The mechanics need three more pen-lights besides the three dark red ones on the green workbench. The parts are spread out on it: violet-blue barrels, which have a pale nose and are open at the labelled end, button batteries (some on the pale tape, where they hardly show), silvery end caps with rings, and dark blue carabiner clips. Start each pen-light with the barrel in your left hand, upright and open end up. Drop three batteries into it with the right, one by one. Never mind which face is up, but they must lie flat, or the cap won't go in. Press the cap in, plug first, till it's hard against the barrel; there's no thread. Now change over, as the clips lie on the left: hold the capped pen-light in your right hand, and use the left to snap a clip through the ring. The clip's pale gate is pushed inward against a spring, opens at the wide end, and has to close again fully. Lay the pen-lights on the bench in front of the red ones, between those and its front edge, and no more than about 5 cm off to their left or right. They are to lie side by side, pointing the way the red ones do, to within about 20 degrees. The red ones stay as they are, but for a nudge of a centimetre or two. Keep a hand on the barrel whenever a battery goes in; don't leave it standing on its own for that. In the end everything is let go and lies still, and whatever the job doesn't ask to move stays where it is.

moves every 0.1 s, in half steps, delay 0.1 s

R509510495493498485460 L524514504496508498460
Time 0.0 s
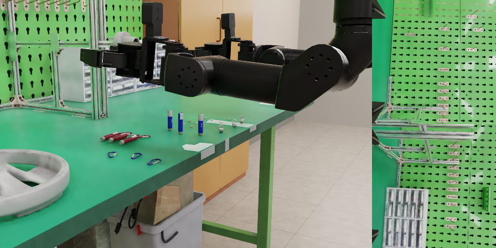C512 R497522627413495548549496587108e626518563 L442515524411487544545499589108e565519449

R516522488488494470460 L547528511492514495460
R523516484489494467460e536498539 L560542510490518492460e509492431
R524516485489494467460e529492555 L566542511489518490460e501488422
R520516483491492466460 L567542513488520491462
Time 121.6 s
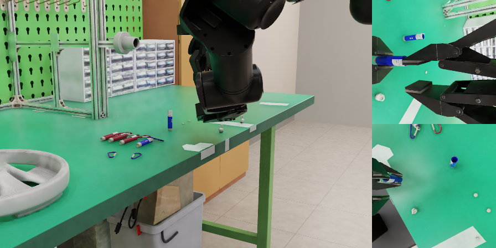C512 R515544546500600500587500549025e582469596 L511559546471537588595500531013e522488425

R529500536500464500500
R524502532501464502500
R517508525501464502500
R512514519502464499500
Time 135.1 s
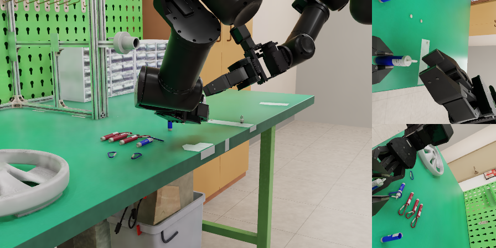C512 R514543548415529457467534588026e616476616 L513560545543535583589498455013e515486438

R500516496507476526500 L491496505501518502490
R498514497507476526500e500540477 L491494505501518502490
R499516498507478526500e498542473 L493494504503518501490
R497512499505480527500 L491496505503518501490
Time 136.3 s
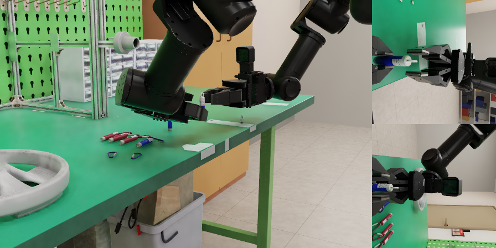C512 R515548547431501428428500569026e610494602 L513559546562534571576498435013e516490451

hold
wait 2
R491504494500500500495
R487510490500500500495
R485510483
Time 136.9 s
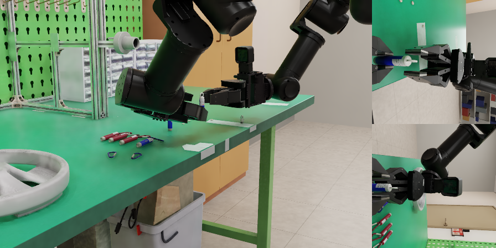C512 R513548546431501428428500569024e609494601 L513559546562534571576498435013e516490451

R487508482
R489504486
R490502492
R493502497
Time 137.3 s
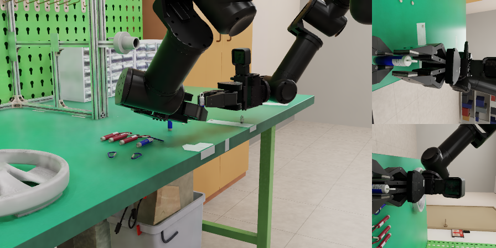C512 R511549543431500428428500569022e607495599 L513559546562534571576498435013e516490451

hold
R499502503500500500479
R501502502500500500479
R502502499500500500488
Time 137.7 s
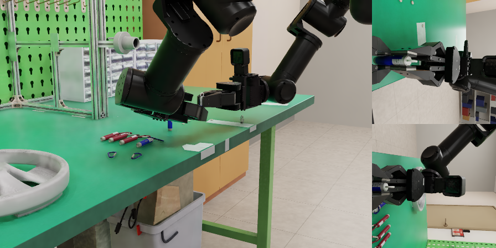C512 R510549543431500428428500569013e607496598 L513559546562534571575498434013e516490451

R502502499500500500488
R502502499500498500488
L500498500500500500515
L500498500500500500515
L500500500500500500512
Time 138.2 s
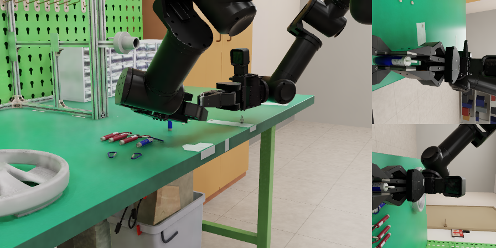C512 R510549543431500428428500569013e607496598 L513559546562534571575499434018e516490451

hold
hold
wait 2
L482492478
L464482456
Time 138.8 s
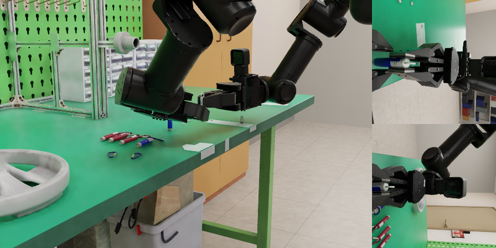C512 R510549543431500427427500569013e607496598 L513559545562534570575498434026e515489450

L445486449489490505500
L440492452476482507500
L465492470484490505500
L472496477484490505500
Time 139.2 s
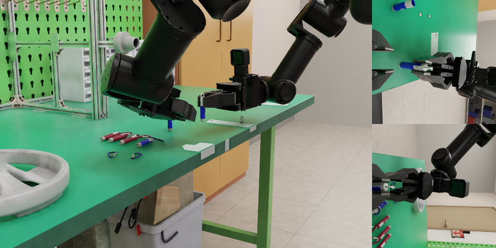C512 R510549543431500427427500569013e607496598 L503557536556542571580494441026e512483442

L467508473474484507500
L456502463470482509500
L457498468471482511500
L457502468471482511500
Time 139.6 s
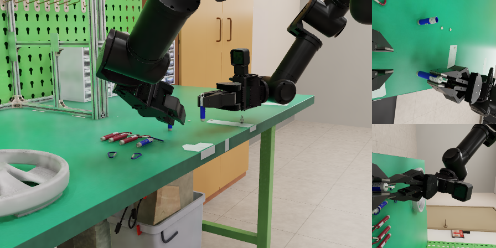C512 R510549543431500427427500569013e607496598 L495559529545558568587487453026e509475435

L460500469472482508500
L460502469472482508500
L458502470470482509500
L456502471470480509500
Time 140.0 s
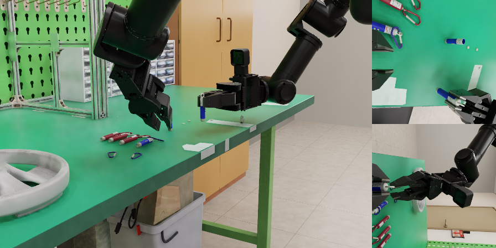C512 R510549543431500427427500569012e607496598 L487561523533573560593484467026e508468431

L456500471472480508500
L457500468472482508500
L456502471470482509500
L458502474470482509500
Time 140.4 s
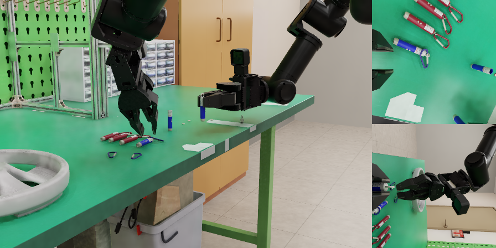C512 R510549543431500427427500569012e607496598 L477563514519588544598485488026e506463433

L458502474472482508500
L456504471470480509500
L456504471470480509500
L457504472472482508500
